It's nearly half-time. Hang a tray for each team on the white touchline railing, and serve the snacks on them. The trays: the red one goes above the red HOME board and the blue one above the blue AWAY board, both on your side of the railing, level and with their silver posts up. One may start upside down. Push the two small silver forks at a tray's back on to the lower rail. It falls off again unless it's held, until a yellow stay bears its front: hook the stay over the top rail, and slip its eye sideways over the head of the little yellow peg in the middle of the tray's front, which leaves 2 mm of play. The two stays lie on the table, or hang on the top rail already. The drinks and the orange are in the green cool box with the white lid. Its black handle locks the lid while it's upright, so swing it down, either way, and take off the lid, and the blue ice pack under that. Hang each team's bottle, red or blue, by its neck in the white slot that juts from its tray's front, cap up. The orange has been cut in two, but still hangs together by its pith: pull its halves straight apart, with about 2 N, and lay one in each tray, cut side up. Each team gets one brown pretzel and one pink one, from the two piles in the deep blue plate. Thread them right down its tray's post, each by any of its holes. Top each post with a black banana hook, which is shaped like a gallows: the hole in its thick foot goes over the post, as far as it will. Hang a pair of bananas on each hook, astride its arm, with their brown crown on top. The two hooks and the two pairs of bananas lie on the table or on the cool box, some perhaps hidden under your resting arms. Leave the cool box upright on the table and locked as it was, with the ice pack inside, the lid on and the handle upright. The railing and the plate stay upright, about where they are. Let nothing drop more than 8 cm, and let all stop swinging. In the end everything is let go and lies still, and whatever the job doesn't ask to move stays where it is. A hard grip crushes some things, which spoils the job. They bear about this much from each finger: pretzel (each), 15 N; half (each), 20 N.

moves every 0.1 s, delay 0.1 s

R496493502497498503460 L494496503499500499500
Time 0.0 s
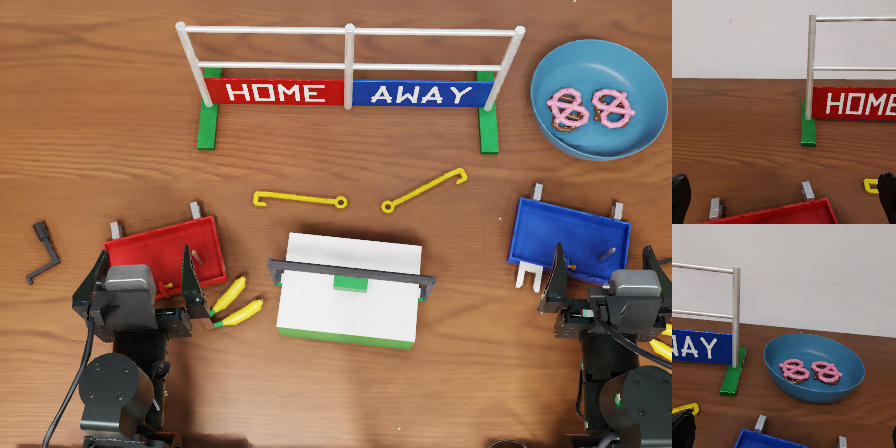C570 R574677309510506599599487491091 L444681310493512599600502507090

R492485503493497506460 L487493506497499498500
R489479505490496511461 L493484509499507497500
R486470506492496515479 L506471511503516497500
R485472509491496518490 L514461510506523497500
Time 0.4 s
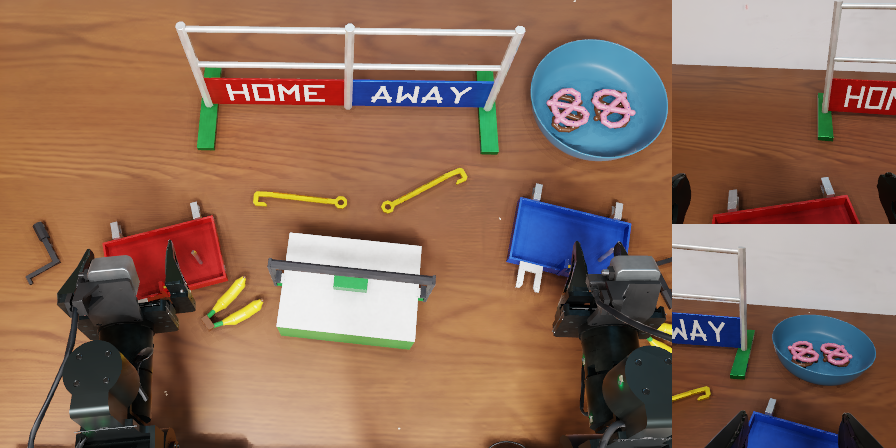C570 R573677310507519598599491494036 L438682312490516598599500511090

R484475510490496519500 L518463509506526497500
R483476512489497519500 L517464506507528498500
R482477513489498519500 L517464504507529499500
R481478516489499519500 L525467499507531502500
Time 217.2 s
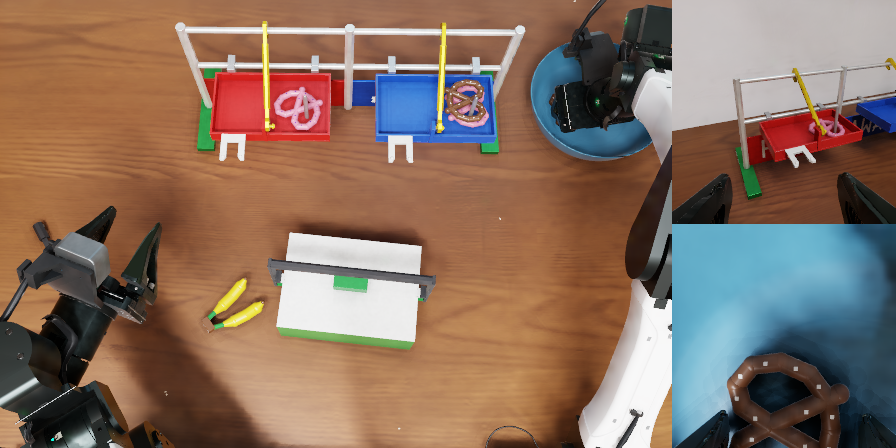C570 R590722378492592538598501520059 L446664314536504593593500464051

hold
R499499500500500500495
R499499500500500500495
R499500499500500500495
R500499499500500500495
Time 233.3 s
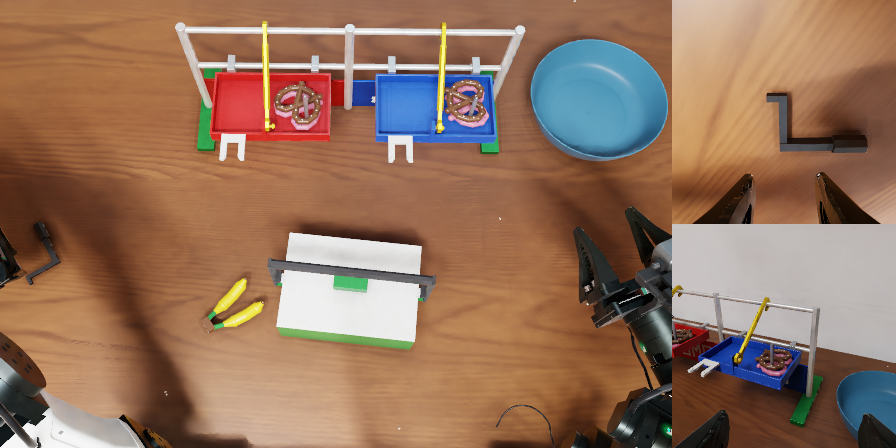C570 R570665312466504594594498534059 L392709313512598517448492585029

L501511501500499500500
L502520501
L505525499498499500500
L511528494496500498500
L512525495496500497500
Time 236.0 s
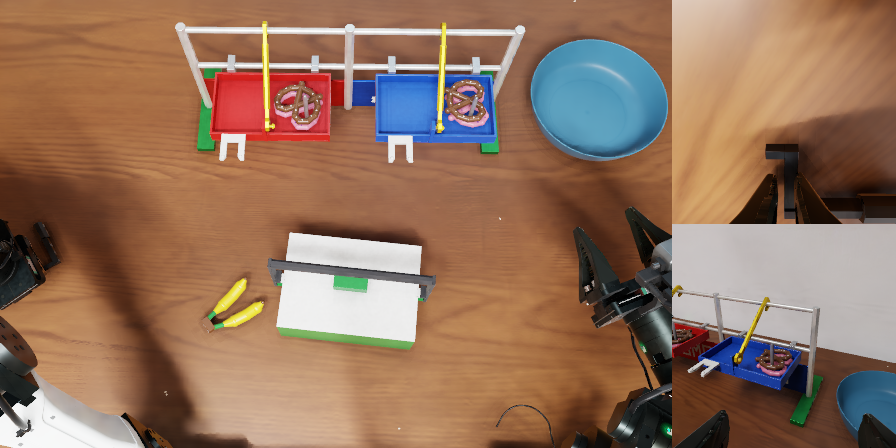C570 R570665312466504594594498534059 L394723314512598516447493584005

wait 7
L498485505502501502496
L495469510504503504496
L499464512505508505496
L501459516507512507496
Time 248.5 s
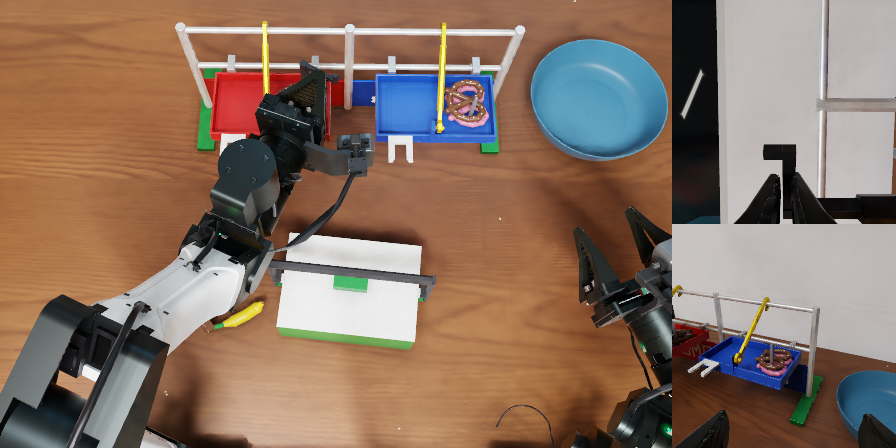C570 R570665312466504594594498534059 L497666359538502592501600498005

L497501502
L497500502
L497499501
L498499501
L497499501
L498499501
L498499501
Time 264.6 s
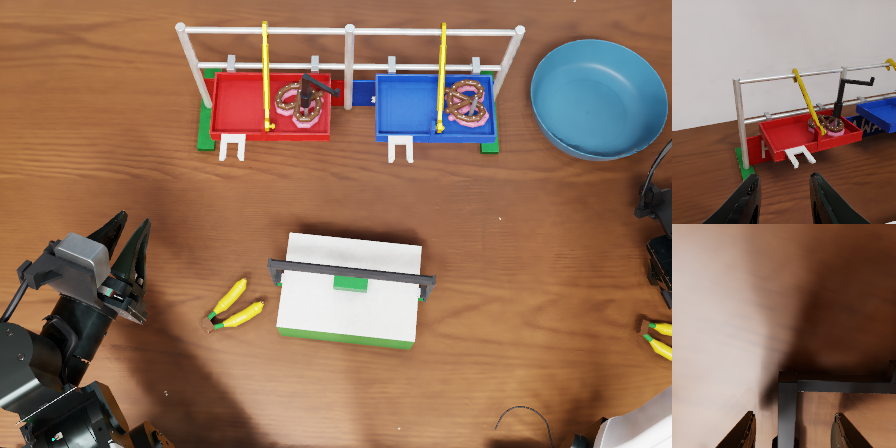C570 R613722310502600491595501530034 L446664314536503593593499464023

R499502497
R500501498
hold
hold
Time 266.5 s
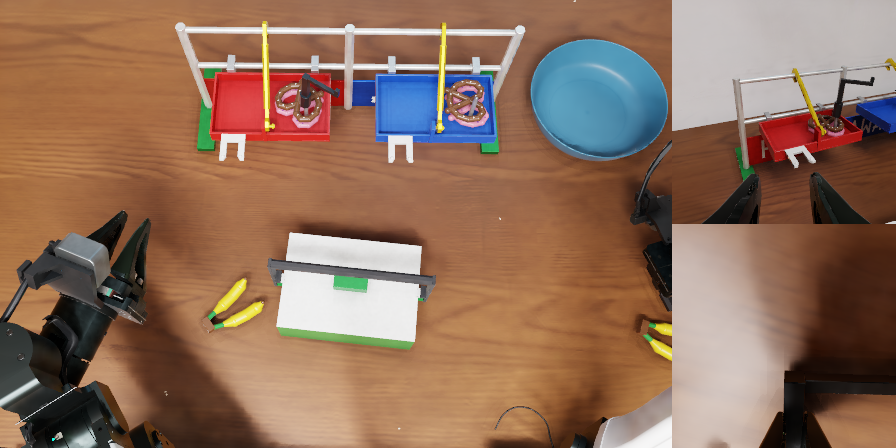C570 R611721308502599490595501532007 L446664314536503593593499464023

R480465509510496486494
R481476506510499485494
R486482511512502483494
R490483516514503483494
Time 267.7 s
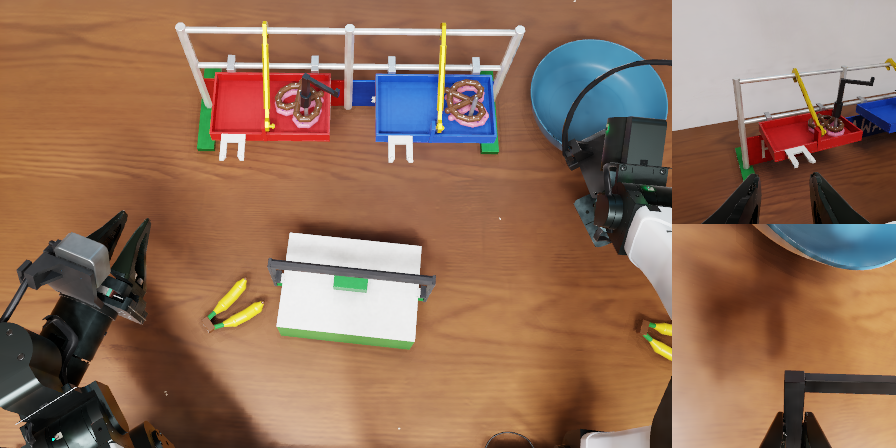C570 R597706333544582537580446525007 L446664314536503593593499464024

R491482519515506496494
R489484518514506497494
R486483523517506497494
R487487518514505498494
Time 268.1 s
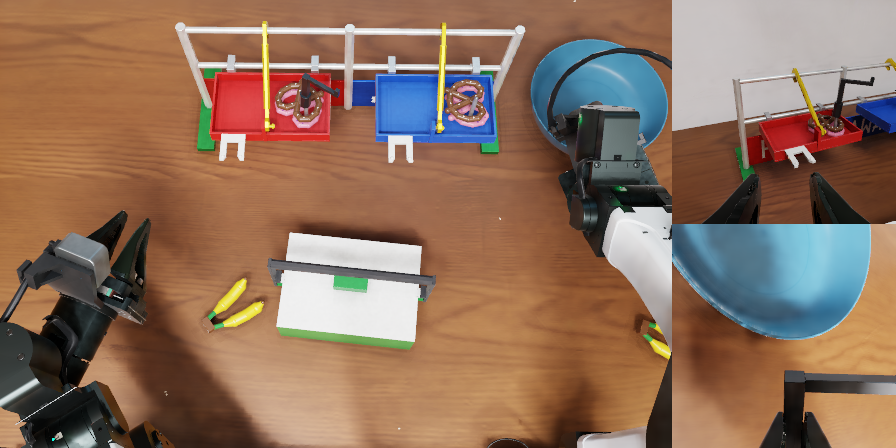C570 R591699345549569553577437510007 L446664314536503593593499464023

R485487517514505499494
R483483521517506499494
R485487516514505499494
R483486515515505500494
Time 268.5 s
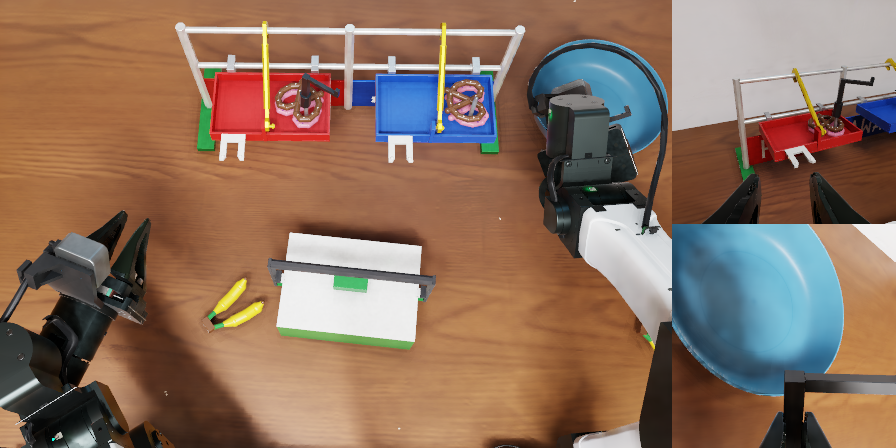C570 R586695351551560562576435501007 L446664314536503593593499464023

R480480519519505501494
R484486513514504502494
R482487511513505503494
R478482514517505504494
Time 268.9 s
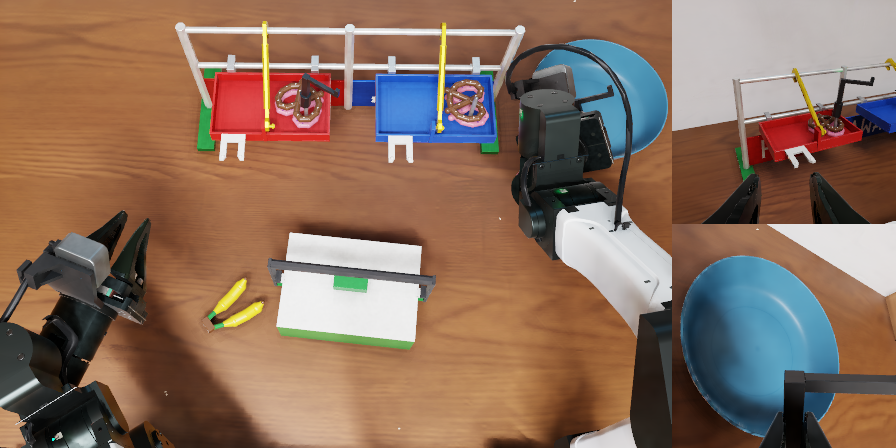C570 R580691357552549570576436489007 L446664314536503593593499464023

R470476517522505505494
R468474515523505506494
R469474512523506508494
R470473510523506510494
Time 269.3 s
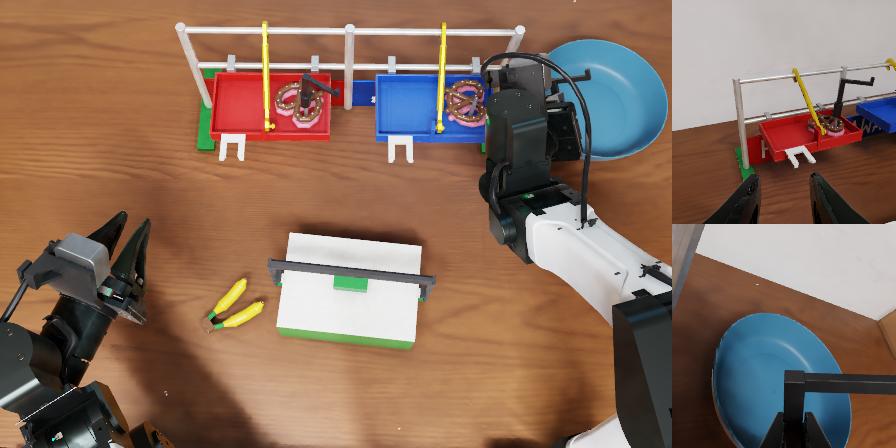C570 R570685362551535579578443475007 L446664314536503593593499464024

R470471507524506511494
R470469505525506513494
R470470502525506514494
R470472500524506515494
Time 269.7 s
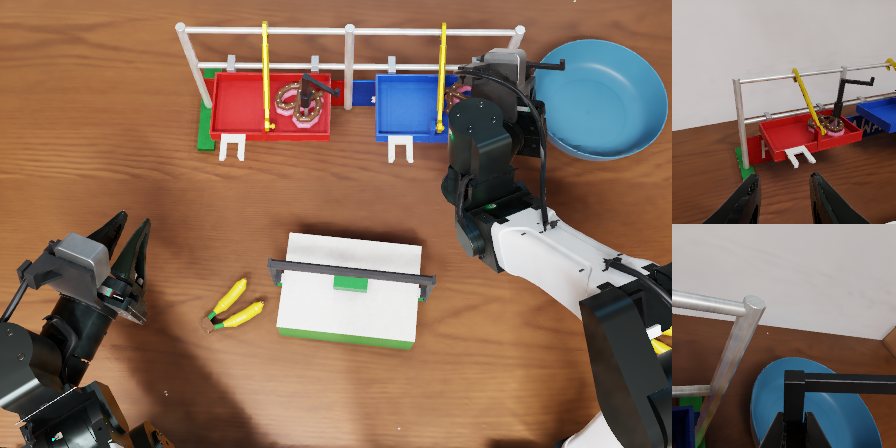C570 R559678365550520584582458461007 L446664314536503593593499464024

R474477498521506515494
R479480498518505514494
R484482498516504513494
R487484499513504511494
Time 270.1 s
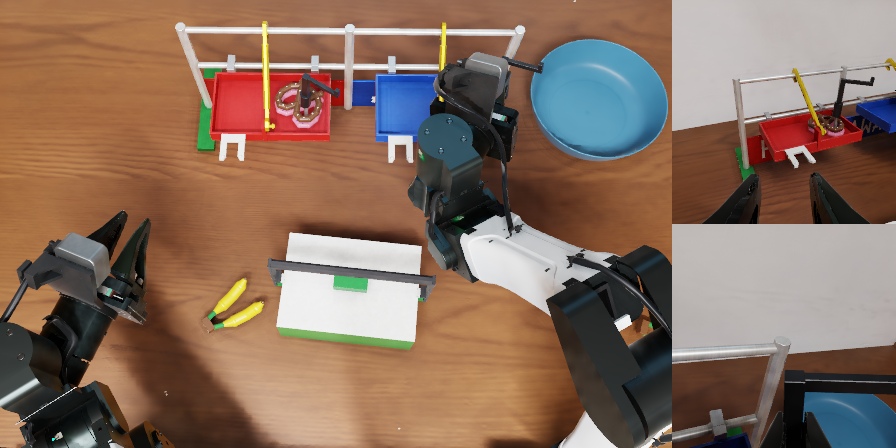C570 R551673364551509586585477452007 L446664314536503593593499464024

R489489500510503509494
R489492500509502508494
R489494500508501508494
R489495500508501507494
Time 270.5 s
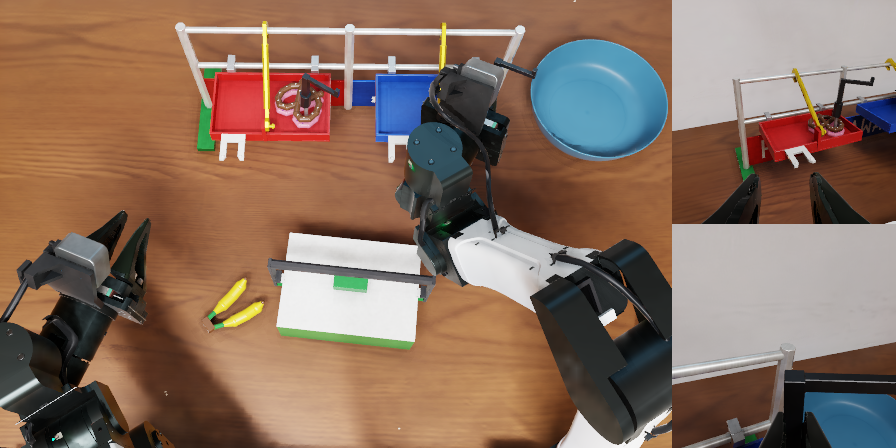C570 R548672363552505585585486449007 L446664314536503593593499464024

R489496500508501507494
R490497500506500506494
R492497500504500505494
R494495501504500504494
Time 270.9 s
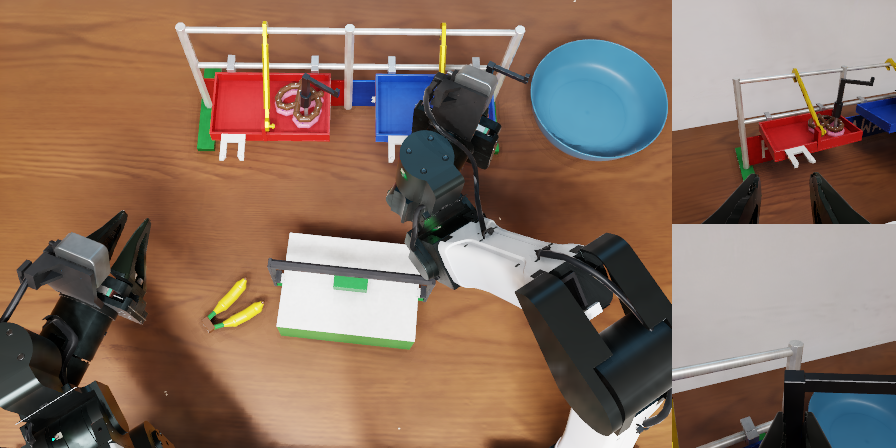C570 R546673363552503585585491448007 L446664314536503593593499464024

R495495501504500504494
R495495502503500503494
R495496502502500503494
R495495502502500503494
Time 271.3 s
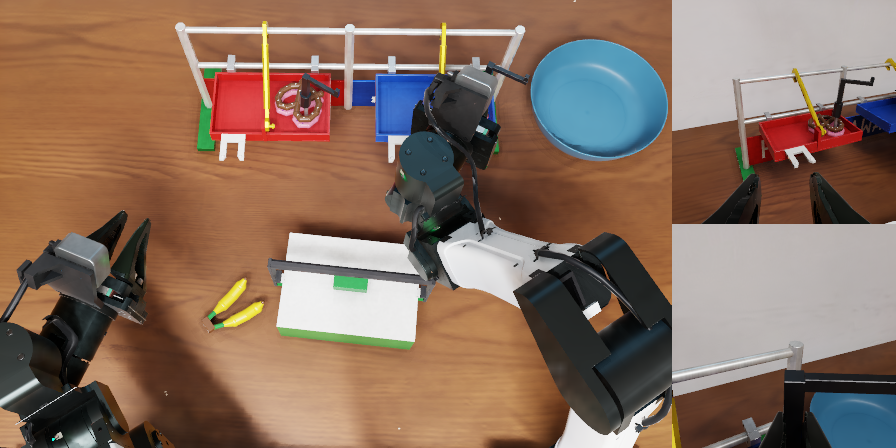C570 R546673362553502585585493448007 L446664314536503593593499464024

R496495502502500503494
R497495502502500502494
R498497501
R499498501
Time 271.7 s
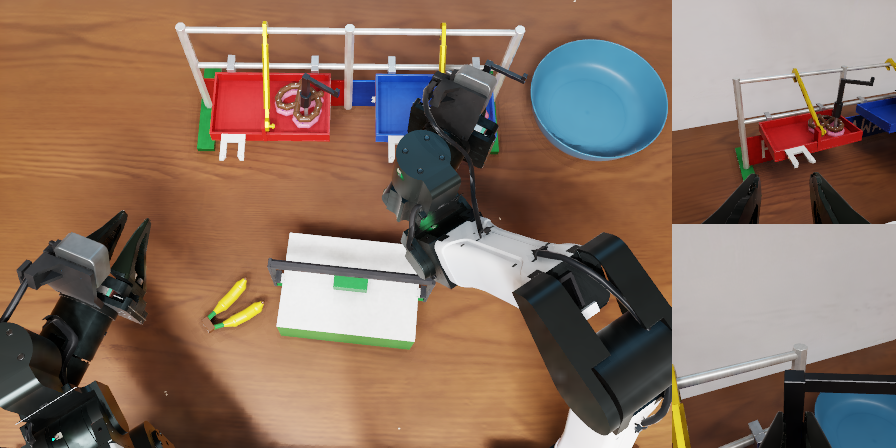C570 R545672363553502585585496447007 L446664314536503593593499464024

hold
hold
hold
hold
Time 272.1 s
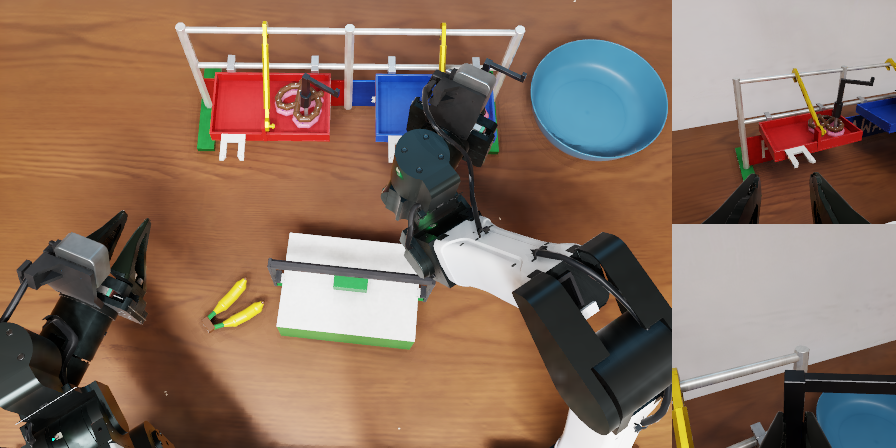C570 R544671363553502585585496447007 L446664314536503593593499464024

R500502500
R500503500
R500504500
R501505500
R501504499
R501505499
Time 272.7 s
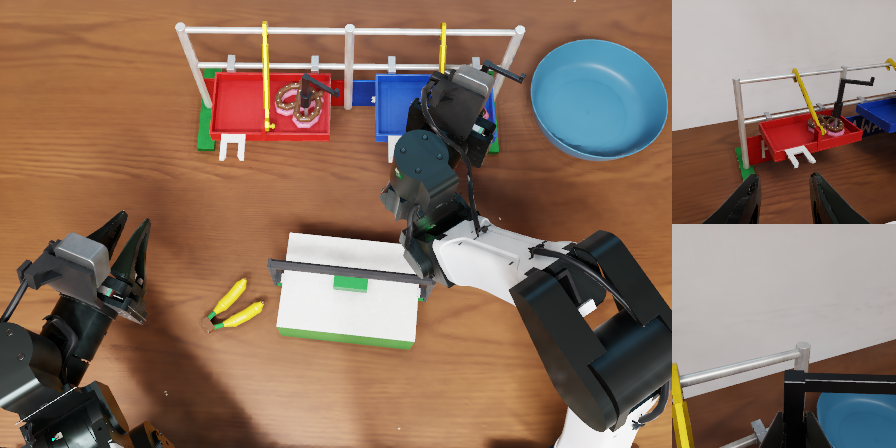C570 R544672363553502585585496447007 L446664314536503593593499464024

R501505499
R501507499
R501507498
R501507498
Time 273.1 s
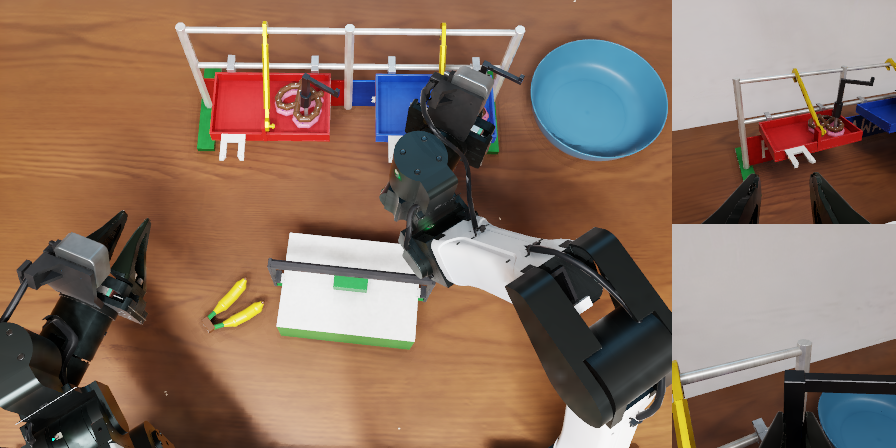C570 R544673363553502585585496447007 L446664314536503593593499464024

R501507498
R502509498
R502510498
R502511497
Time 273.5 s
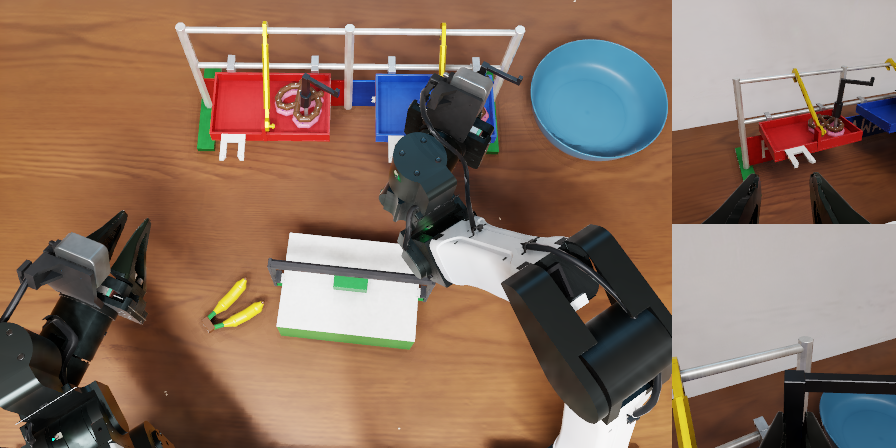C570 R544674363553501585585497447007 L446664314536503593593499464024

R502512497
R502514497
R502516497
R502518497497500498494
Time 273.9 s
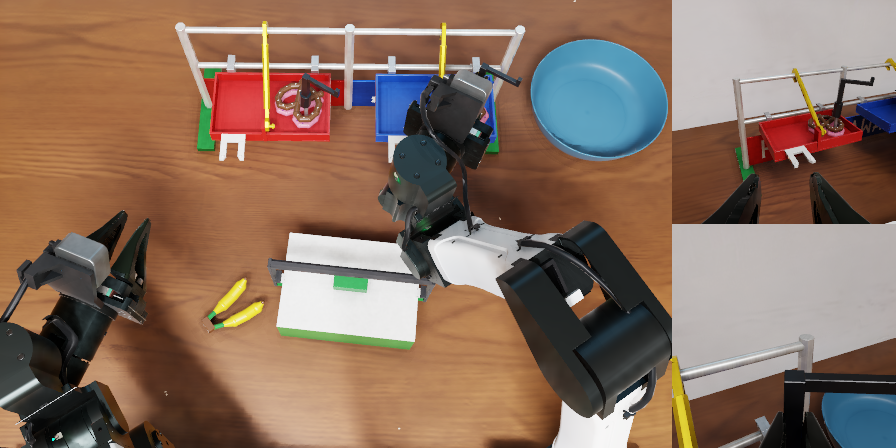C570 R544674364553500585585500447007 L446664314536503593593499464024

R502518496496500498494
R502518497496499497494
R502517497496499497494
R502518497495499497494
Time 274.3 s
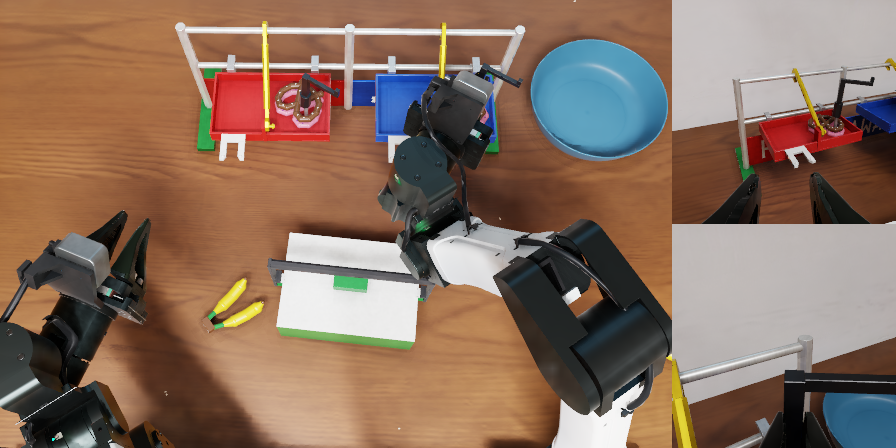C570 R544674364553499585585501447007 L446664314536503593593499464024

R502518496495499497494
R502518496495499497494
R502517496495500497494
R502517497495500497494
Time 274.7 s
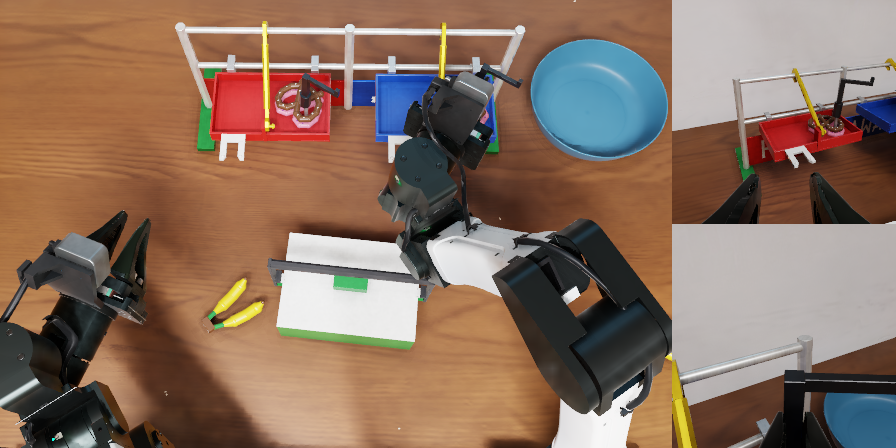C570 R544674364553499585585502447007 L446664314536503593593499464024

R502517497495500497494
R500507498498500498494
R499498500500500500494
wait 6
R499498500
hold
hold
hold
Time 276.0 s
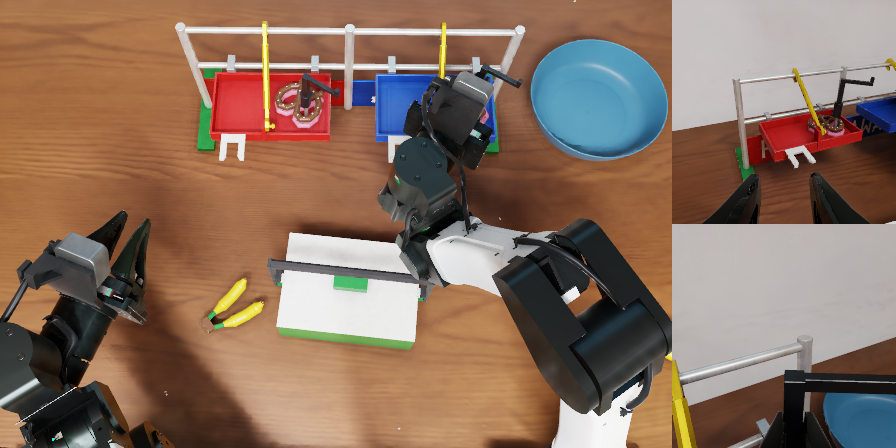C570 R544674364553499585585502447007 L446664314536503593593499464024

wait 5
R500496500
R500493499502499501494
R501491499
R501490498
R501490497501499500494
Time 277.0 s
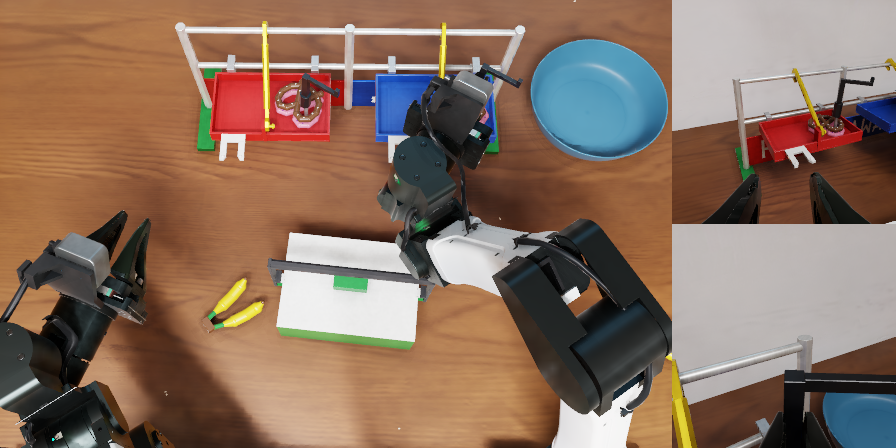C570 R544674364554500584584501446007 L446664314536503593593499464024

R502491497500499499494
R503491496500499498494
R504492496499499497494
R504494496
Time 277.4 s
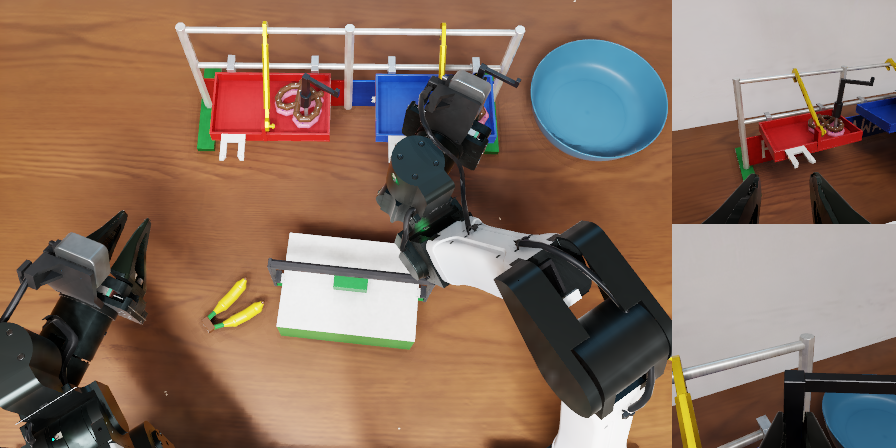C570 R544674363553500585585499447007 L446664314536503593593499464024

R504495497
R504495497
R505495497
R505495497
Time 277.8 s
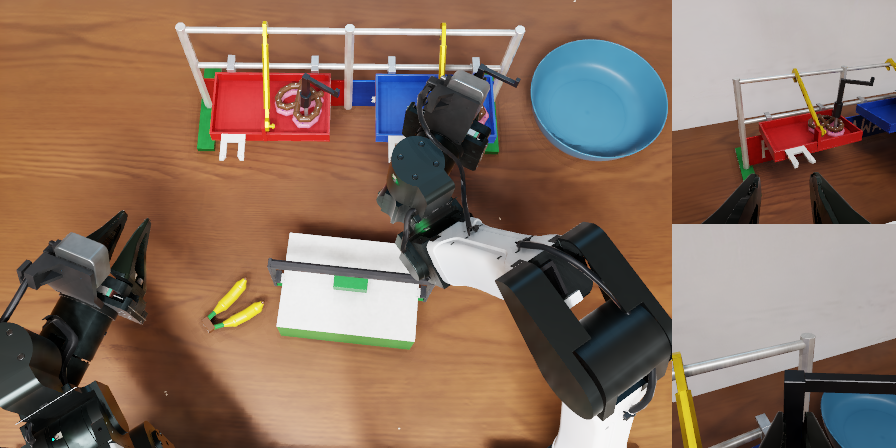C570 R544675363553501585585497447007 L446664314536503593593499464024

R504495497
R505495497
R504495498
R504495499
R503494500
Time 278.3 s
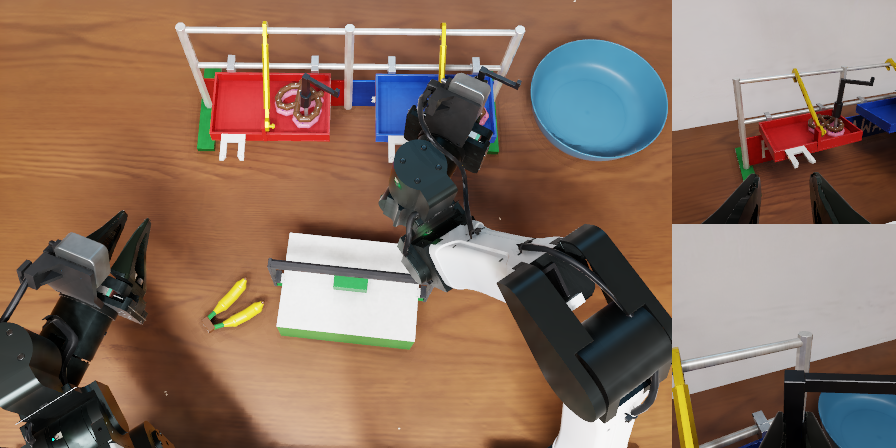C570 R544675362552501585585496448007 L446664314536503593593499464024

R502495500
R501496500
hold
hold
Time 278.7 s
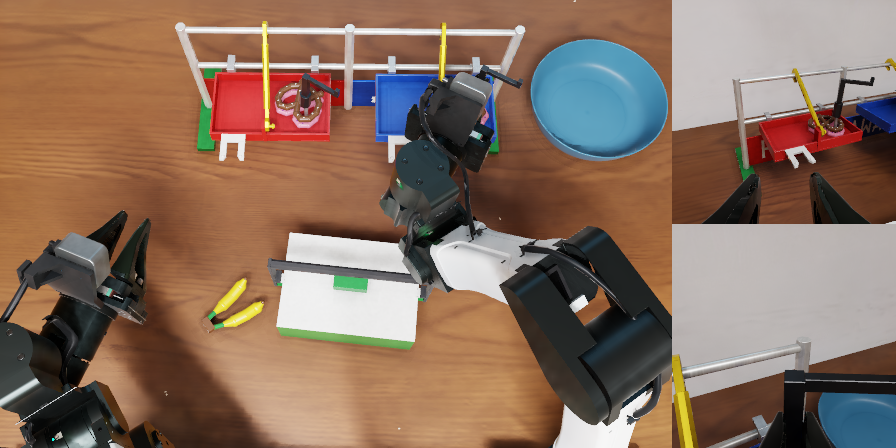C570 R544673362552500585585496448007 L446664314536503593593499464024

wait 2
R502500501500501500494
R505499501
R505499501
R505499501
R504500501
R503501501
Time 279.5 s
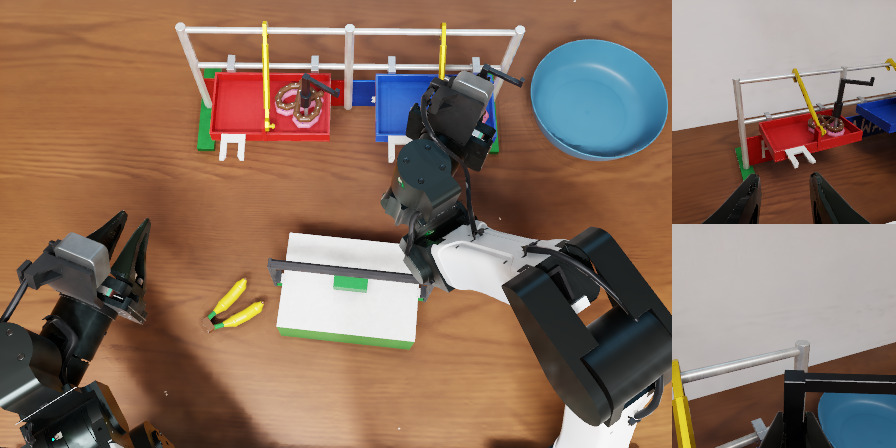C570 R544673362552500585585497448007 L446664314536503593593499464024

R502501501
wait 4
R500502500500501501494
R500502501
R499503501500500502494
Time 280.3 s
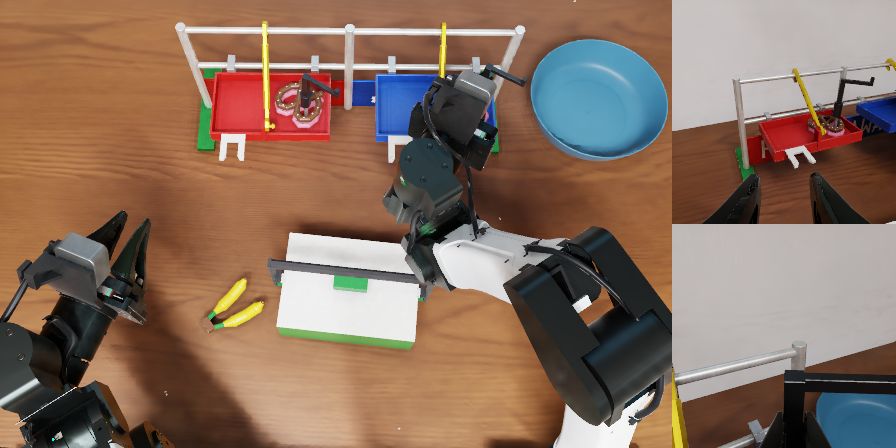C570 R545673363552500585585497448007 L446664314536503593593499464024

R499503501
R499503501
R499503501
R499504501
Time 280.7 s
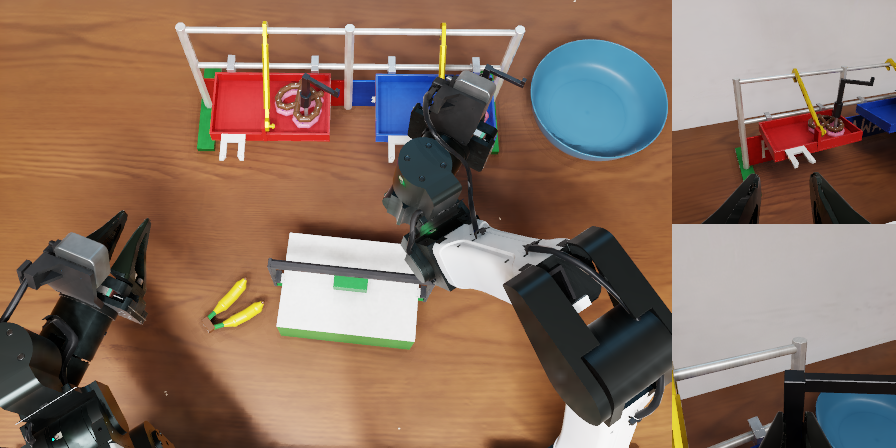C570 R545674363552501585585497448007 L446664314536503593593499464024

R499506501500500502494
R499507501
R499509501499500501494
R499510501
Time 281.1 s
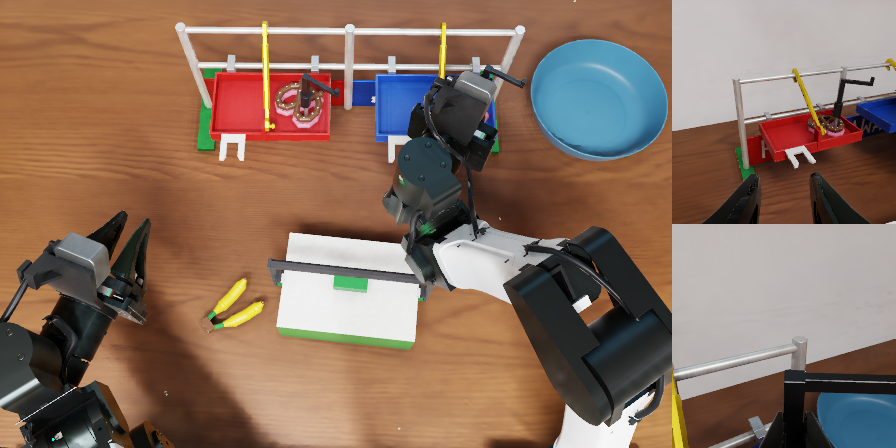C570 R545674363552501585585498448007 L446664314536503593593499464024

R499512502498501500494
R499514502
R499516502497501500494
R499518502497501500494
